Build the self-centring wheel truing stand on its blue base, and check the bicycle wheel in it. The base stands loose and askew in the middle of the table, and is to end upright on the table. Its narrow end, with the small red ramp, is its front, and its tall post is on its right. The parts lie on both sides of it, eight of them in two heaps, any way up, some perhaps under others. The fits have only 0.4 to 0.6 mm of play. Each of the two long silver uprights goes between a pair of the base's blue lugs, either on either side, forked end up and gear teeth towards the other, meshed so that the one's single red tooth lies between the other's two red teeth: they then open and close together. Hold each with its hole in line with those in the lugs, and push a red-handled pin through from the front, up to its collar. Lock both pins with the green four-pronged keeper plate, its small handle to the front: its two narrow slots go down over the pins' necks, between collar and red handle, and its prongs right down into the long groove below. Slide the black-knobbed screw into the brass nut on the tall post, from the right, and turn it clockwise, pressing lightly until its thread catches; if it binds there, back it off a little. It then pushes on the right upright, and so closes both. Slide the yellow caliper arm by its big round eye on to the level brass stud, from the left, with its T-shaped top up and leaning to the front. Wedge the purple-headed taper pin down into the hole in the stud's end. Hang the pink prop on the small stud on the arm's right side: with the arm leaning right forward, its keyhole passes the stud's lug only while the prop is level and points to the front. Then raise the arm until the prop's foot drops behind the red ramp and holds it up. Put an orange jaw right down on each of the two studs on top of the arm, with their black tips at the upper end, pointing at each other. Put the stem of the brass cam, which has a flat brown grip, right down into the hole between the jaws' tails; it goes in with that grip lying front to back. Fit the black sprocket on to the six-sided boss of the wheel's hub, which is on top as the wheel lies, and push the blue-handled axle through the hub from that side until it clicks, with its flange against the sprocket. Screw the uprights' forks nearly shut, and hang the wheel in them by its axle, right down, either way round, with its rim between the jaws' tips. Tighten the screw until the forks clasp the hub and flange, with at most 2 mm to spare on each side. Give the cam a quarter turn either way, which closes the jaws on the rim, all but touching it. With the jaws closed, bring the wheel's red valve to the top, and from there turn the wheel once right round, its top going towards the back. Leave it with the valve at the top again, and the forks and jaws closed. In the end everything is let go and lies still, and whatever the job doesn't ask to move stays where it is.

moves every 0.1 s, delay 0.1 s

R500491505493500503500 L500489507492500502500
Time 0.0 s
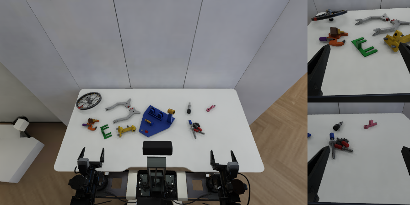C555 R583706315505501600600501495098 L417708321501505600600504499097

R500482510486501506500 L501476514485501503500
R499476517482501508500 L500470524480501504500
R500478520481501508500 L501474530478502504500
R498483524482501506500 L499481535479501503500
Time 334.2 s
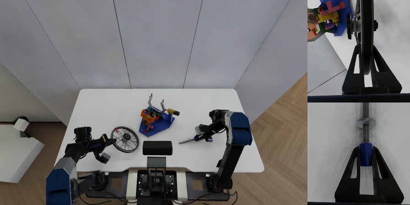C555 R560734342440579486479501598017 L443714334567562542446579470012

R500474502
R500472502
R500481502
R500491503
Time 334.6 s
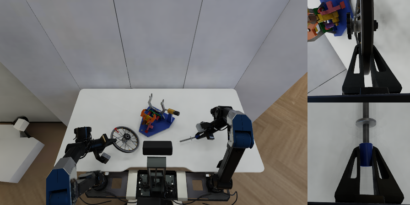C555 R560726342440579487479500598017 L443714334567562542446579470012

R500497501
R500497501
R500498501
R500498501
R501498501
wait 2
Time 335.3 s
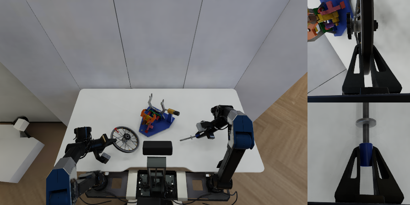C555 R560725343440579488479500598017 L443714334567562542446579470012

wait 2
R486495501506495499490
R472491502513491497490
R462487502517487497490
R462486500517487498490
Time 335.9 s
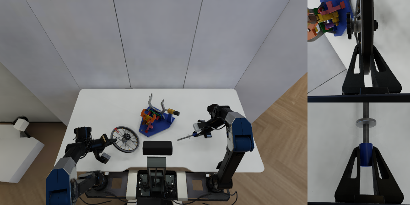C555 R552722344444583493471488595017 L443714334567562542446579470012

R476492499510492499490
R476492500510492499490
R471491502513491498490
R475491501510492499490
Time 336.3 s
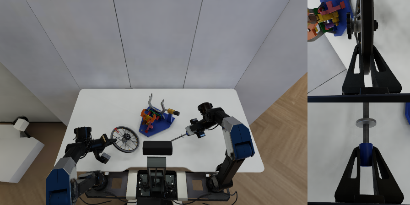C555 R542719345447585501460474588017 L443714334567562542446579470012

R474490500510491500490
R470490503513491499490
R475491501511492499490
R474490500511492499490
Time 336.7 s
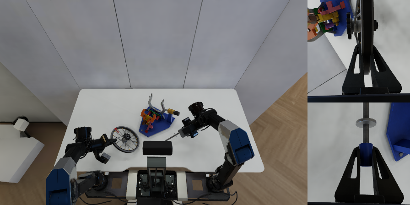C555 R532715345448585507450463578017 L443714334567562542446579470012

R470489503513491498490
R475491501510492500490
R474490501511492500490
R470490503513491498490
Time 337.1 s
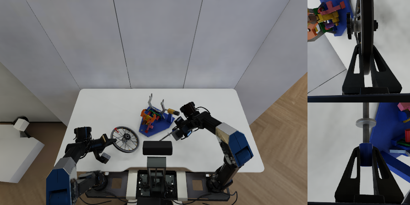C555 R524712346449585513443455569017 L443714334567562542446579470012

R474491501510492500490
R473491501510491500490
R470491503513490498490
R473493501509492499490
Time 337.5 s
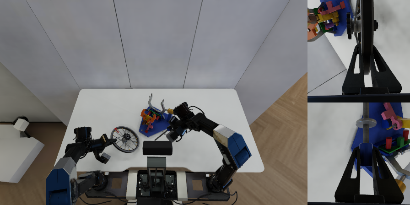C555 R514708348449583522434446552017 L443714334567562542446579470012

R472492501510492499490
R469491503513491498490
R474493501509492499490
R473493500509492499490
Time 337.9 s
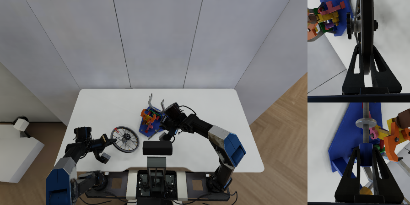C555 R504704348448581528428441537017 L443714334567562542446579470012

R469491503513491498490
R474493500509492500490
R473493501510492500490
R469491503513491498490
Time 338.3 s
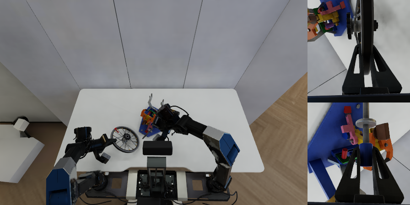C555 R496701350447578535424439521017 L443714334567562542446579470012

R473492501509493499490
R473493500509492499490
R472492502512492498490
R474493501509493499490
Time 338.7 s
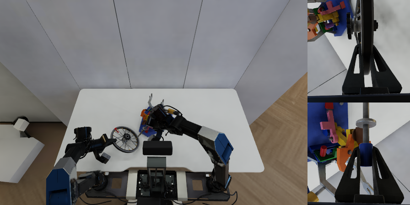C555 R485697351445573541421439503017 L443714334567562542446579470012

R477496500507494500490
R480497501507495499490
R481497500507495499490
R483498499506495500490
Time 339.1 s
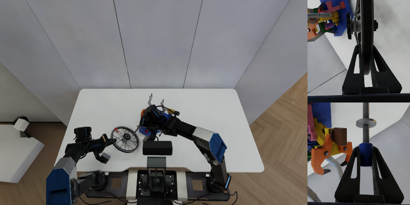C555 R478695351443570543420440492017 L443714334567562542446579470012

R489499500504497500490
R490500500503498500490
R490502499
R490504499502498499490
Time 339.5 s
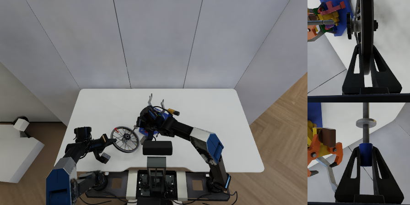C555 R475694351442568545421441487017 L443714334567562542446579470012

R490504499503498500490
R490503499503498500490
R492503498
R495504499
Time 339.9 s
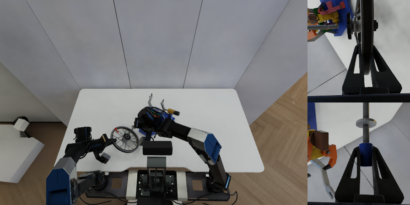C555 R472695350441567545421441484017 L443714334567562542446579470012

R497502500
R498501500
hold
R499501500
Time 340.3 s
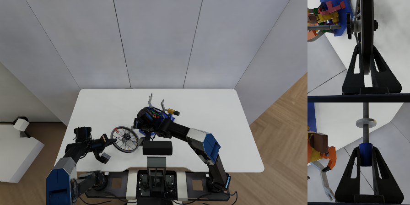C555 R471695350441567545421442483017 L443714334567562542446579470012

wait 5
R500503500
R501506501500501501490
R502507501
R502504500
R502498500
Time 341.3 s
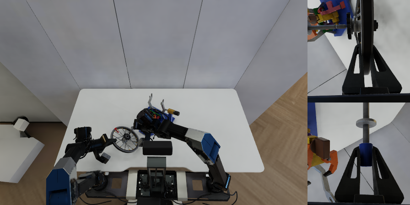C555 R471698351441567545420442483017 L443714334567562542446579470012

R501497500
R501497500
R501497500
R501497501
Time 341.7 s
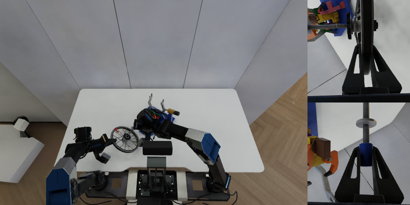C555 R471697351441567546421441483017 L443714334567562542446579470012

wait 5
R499502500
R498503499
R498504499
R498505499
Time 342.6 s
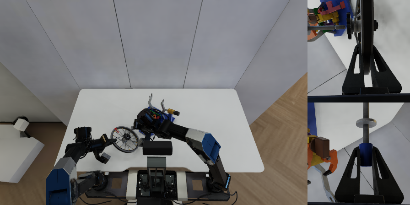C555 R471697351441566546421441484017 L443714334567562542446579470012

R497507498
R495509498
R495509498
R495510498
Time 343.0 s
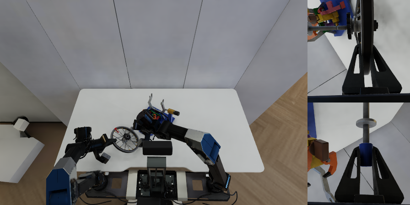C555 R470698351440565547422440483017 L443714334567562542446579470012

R495512496
R494513495
R493515494498498498490
R492517493498498498490
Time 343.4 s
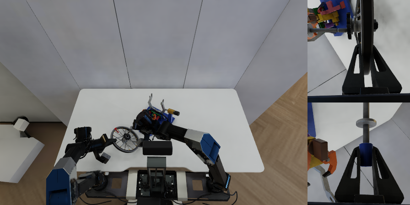C555 R470698351441564549422440484017 L443714334567562542446579470012

R491519492498498498490
R500500500500500500490
R500500500
hold
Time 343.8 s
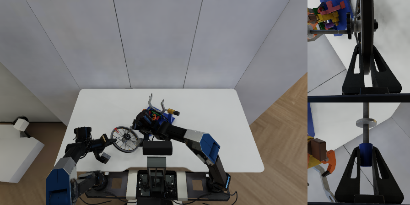C555 R470698351441564549422440484017 L443714334567562542446579470012

R499502500
R499503500
R499503500
R500503500
R501500501
R503498502
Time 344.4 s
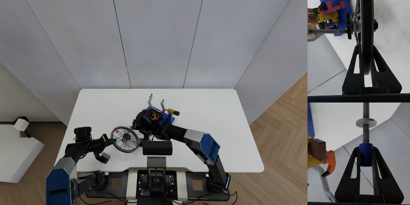C555 R470697351441564549422440484017 L443714334567562542446579470012

R502497501
R503498500
R503499499
R504500499500500499490
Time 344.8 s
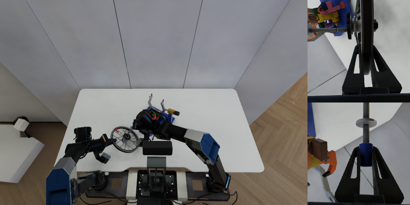C555 R470698351441565548421440484017 L443714334567562542446579470012

R504499498500499498490
R502500498
R500502498
R499502498
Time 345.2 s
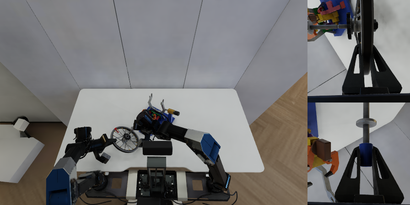C555 R471698351442566548421441484017 L443714334567562542446579470012

R499503499
R497504498
R496505497
R496506497
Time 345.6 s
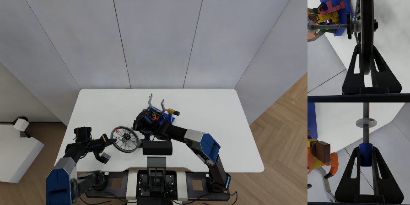C555 R470699350441566547421441483017 L443714334567562542446579470012

R496506497
R496506498
R496506498
R496506498
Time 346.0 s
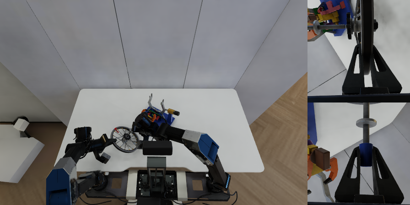C555 R469702349441566547421441483017 L443714334567562542446579470012

R496506497
R496506497
R496506498
R496506498
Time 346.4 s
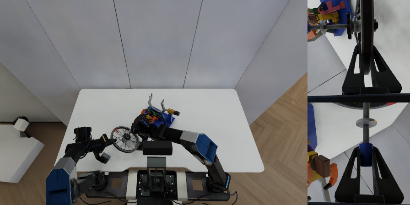C555 R467704349441566547421441483017 L443714334567562542446579470012

R496505498
R496506498
R496506498
R496505498
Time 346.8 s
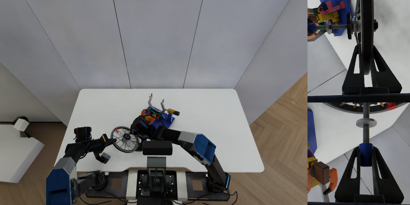C555 R466706348441566547421441483017 L443714334567562542446579470012

R496505498
R496506498
R496506498
R496506498
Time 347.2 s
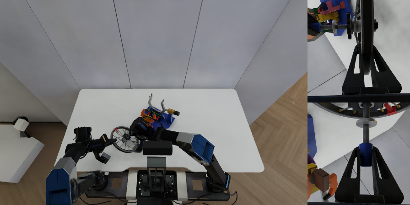C555 R464708347441566547421441483017 L443714334567562542446579470012

R496505498
R496506498
R495507498
R495508498
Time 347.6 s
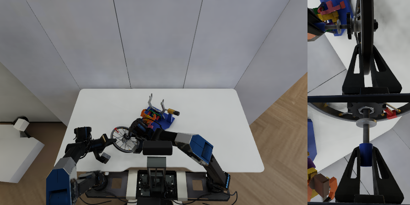C555 R463710346441566547421441483017 L443714334567562542446579470012

R495506498
R495507498
R495507497
R496507498
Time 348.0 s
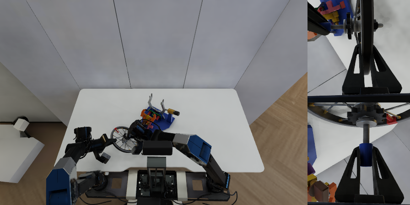C555 R462712346442566547421441483017 L443714334567562542446579470012

R495507498
R494509497
R493510497
R500500500
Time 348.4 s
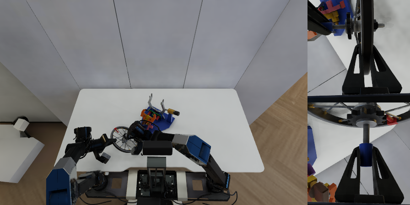C555 R462712346442565549421442484017 L443714334567562542446579470012

R500500500500500500490
hold
hold
R499501499
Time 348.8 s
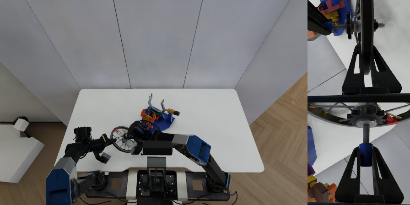C555 R462712346442565549421442484017 L443714334567562542446579470012

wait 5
R500502499500500500514
R500502499500500500512
R500501500500500500510
R501498501
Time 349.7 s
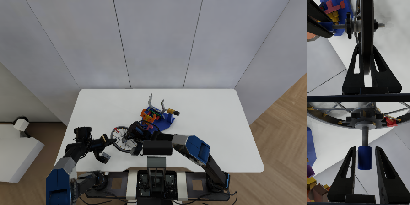C555 R461713346442565549420442483028 L443714334567562542446579470012

R501497501
R501497501
R505493497
R510489493
R515481488
